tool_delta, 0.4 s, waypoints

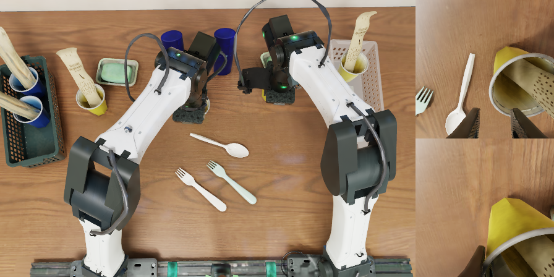R 168 811 390, 1 100 9, 8 -9 99, 5. L -39 777 330, 3 99 10, 10 -10 99, 25. Camera 900, 0 95 32, 100 0 0

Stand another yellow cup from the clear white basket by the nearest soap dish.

R500501499499500499495 L502501503500501502501
